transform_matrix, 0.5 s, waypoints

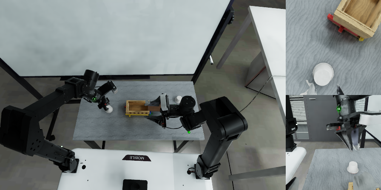R 236 -39 136, -5 100 -1, 100 5 -2, 59. L 303 170 75, 20 -35 -92, -81 -59 5, 23. Camera -86 -24 817, 51 1 -86, 4 -100 1
right matrix: 0.016 0.999 -0.045 0.236 0.008 0.045 0.999 -0.039 1.000 -0.017 -0.007 0.136; gripper: 0.059
left matrix: 0.556 -0.807 0.198 0.303 -0.731 -0.588 -0.346 0.170 0.396 0.047 -0.917 0.075; gripper: 0.023

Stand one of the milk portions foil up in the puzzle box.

right matrix: 0.017 0.999 -0.047 0.235 0.008 0.047 0.999 -0.039 1.000 -0.018 -0.008 0.135; gripper: 0.060
left matrix: 0.556 -0.828 0.065 0.309 -0.821 -0.560 -0.115 0.175 0.131 0.011 -0.991 0.063; gripper: 0.056
